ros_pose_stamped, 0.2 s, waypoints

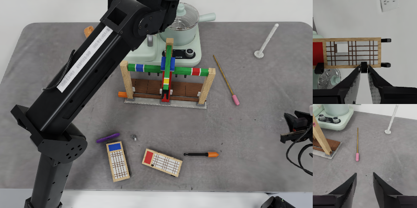R 248 -358 200, 80 15 -58, 20 -98 3, 26. L 505 37 408, 95 23 -22, 26 -17 95, 10. Camera -2 -1 702, 49 1 -87, 1 -100 0
right_pose: {position: {x: 0.2476, y: -0.3583, z: 0.2005}, orientation: {x: -0.883, y: -0.098, z: -0.459, w: 0.033}}
right_gripper: {position: 0.0261}
left_pose: {position: {x: 0.5055, y: 0.0366, z: 0.4078}, orientation: {x: 0.549, y: 0.553, z: 0.534, w: 0.326}}
left_gripper: {position: 0.0100}

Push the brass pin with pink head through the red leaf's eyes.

right_pose: {position: {x: 0.2457, y: -0.3488, z: 0.2012}, orientation: {x: -0.880, y: -0.105, z: -0.460, w: 0.056}}
right_gripper: {position: 0.0268}
left_pose: {position: {x: 0.4672, y: -0.0151, z: 0.4158}, orientation: {x: 0.499, y: 0.577, z: 0.516, w: 0.391}}
left_gripper: {position: 0.0000}
